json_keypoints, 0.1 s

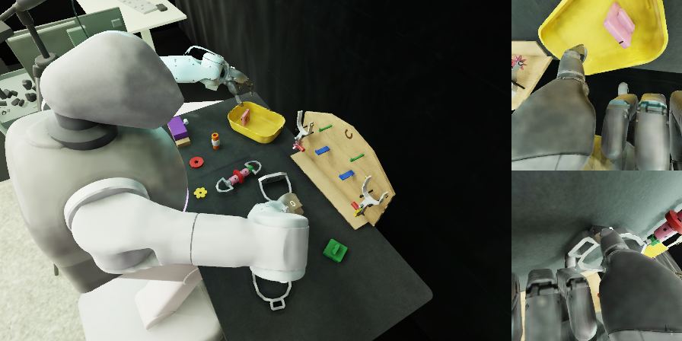R 460 -106 11, 12 41 -91, -96 28 0, 40, tips -52 -72 200, -50 -123 201, -27 -79 96, -7 -82 91, 12 -87 82. L 574 372 135, 10 -17 -98, 82 57 -1, 72, tips -60 54 197, -60 140 198, -26 79 97, -7 82 92, 11 86 82. Camera 86 -554 926, 32 54 -78, 86 -51 0
{"right": {"points": [445.8, -154.4, 119.8, 489.0, -114.1, 11.2, 431.5, -97.5, 10.9], "thumb": [-51.7, -72.2, 200.1], "index": [-49.8, -122.8, 200.5], "middle": [-27.1, -78.7, 95.9], "ring": [-6.7, -81.8, 91.4], "little": [12.4, -87.0, 82.2]}, "left": {"points": [561.5, 392.1, 252.7, 611.7, 397.6, 134.6, 536.0, 345.7, 135.6], "thumb": [-59.6, 54.5, 197.0], "index": [-59.9, 139.5, 197.5], "middle": [-26.4, 78.6, 96.7], "ring": [-7.0, 81.6, 91.8], "little": [11.3, 86.1, 82.1]}}

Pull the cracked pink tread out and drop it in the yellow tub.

{"right": {"points": [445.4, -154.3, 124.2, 469.5, -108.4, 15.5, 450.2, -102.9, 15.4], "thumb": [-51.7, -72.2, 200.2], "index": [-49.8, -122.7, 200.5]}, "left": {"points": [561.7, 392.0, 252.4, 613.0, 398.4, 134.1, 534.5, 344.7, 135.4], "index": [-59.6, 138.8, 197.6]}}
